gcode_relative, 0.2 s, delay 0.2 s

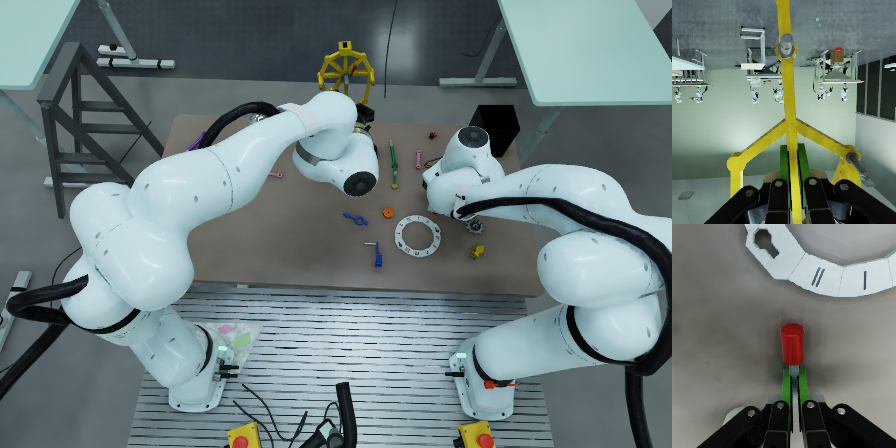R 475 -292 15, 10 -3 -99, 23 97 -1, 8. L 592 11 291, 95 8 -31, -10 99 -5, 10. Camera -143 27 1050, 44 0 -90, 3 -100 1

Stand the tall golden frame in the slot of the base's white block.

T1 G91 G1 X0.0 Y0.0 Z0.0 A0.0 B0.0 C0.0 S0.0
T2 G91 G1 X6.0 Y-5.2 Z-8.8 A0.6 B-1.0 C-0.7 S0.1
